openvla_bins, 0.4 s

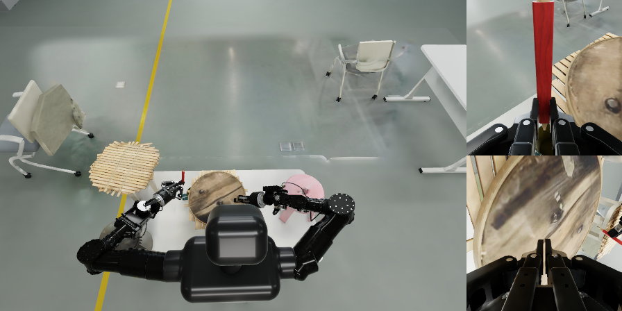R 16 225 1159, -72 15 68, -69 -32 -65, 4. L -270 144 1203, 49 -41 77, 81 53 -24, 13. Camera 1431, 2 -52 -85

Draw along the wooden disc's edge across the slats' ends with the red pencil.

132 122 130 124 122 137 35 116 141 137 143 116 184 0
